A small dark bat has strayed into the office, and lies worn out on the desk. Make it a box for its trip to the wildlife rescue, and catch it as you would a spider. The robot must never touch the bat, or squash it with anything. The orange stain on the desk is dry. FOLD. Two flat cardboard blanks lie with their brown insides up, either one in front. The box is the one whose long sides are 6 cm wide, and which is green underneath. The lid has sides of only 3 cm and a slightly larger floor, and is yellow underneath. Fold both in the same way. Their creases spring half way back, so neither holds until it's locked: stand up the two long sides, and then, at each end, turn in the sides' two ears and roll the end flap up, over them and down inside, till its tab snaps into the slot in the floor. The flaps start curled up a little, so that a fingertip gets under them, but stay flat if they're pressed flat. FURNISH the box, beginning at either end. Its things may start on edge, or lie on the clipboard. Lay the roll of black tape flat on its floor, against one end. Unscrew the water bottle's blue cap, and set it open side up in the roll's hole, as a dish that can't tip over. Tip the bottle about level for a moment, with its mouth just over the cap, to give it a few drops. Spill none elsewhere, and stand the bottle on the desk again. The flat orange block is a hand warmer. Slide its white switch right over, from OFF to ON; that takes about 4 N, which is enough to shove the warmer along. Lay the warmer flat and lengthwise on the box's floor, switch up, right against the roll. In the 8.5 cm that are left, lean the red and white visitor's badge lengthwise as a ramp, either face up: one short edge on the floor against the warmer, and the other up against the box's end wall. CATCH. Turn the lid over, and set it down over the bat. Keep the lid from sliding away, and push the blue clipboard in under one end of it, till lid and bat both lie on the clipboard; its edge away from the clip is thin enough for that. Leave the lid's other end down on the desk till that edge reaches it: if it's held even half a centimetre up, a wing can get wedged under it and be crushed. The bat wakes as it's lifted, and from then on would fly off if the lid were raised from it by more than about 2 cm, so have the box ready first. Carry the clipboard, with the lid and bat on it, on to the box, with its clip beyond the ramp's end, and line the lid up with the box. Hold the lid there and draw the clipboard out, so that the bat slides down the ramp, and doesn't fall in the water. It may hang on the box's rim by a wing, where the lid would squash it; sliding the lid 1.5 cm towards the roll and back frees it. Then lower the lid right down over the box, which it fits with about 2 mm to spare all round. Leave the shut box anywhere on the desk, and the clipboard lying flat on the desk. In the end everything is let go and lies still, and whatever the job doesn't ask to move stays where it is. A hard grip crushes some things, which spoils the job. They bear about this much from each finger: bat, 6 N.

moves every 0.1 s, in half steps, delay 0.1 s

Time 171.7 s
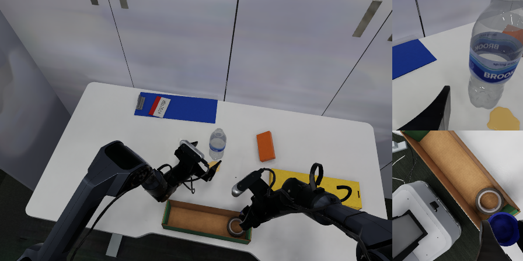C559 R534698301468595505572521566030 L511718361564539566572500431099

R496540503513452483500
R494538503513452483500
R494538503513452483500
R497524505510466490500
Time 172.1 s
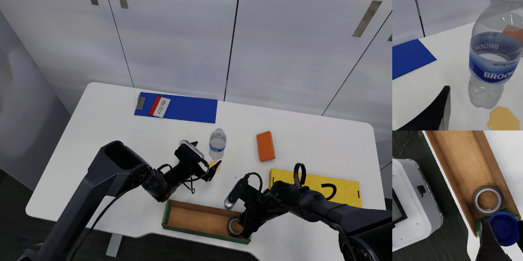C559 R534705300476597502554512584030 L511718361564539566572500431099

R497524505508470490500
R497522505509470492500
R495524505509468492500
R497516507507478495500
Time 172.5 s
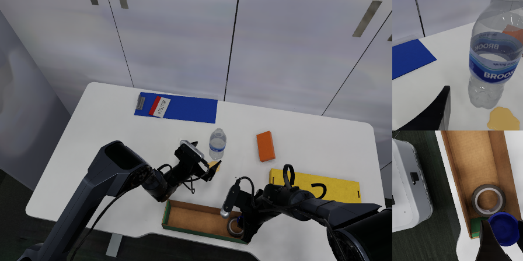C559 R534709299480598501539507592030 L511718361564539566572500431099

R497514507507480495500
R497514507507480495500
R497516505507476495500
R495518505507476495500
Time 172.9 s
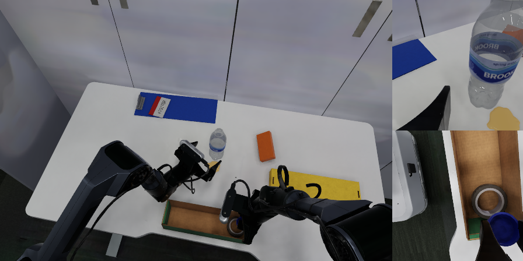C559 R534712299483598500530505595030 L511718361564539566572500431099

R495514505507478495500
R497508507506486497500
R497504507504492497500
R497502507504494499500
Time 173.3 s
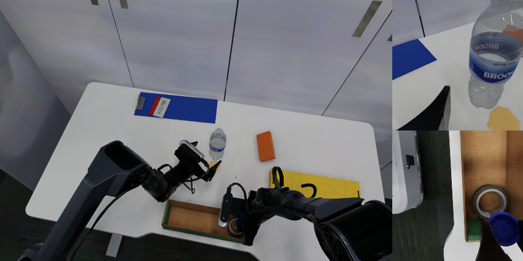C559 R533714299485599500521503598030 L511718361564539566572500431099

R497502507
R499502504
R499500504
hold
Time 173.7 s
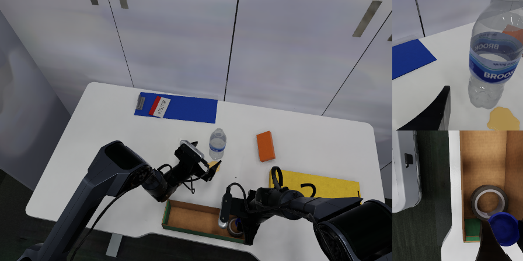C559 R533714300485599501519502598030 L511718361564539566572500431099

hold
hold
R500518510
R501538518
R503554516
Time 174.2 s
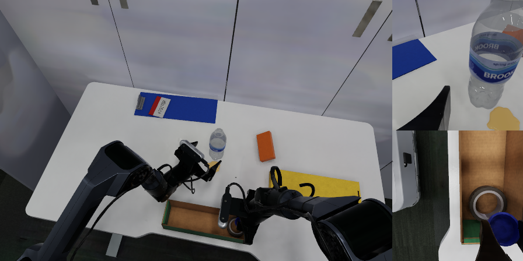C559 R533716301485599501518502598030 L511718361564539566572500431099

R502558512
R503560507
R503560506
R505544505
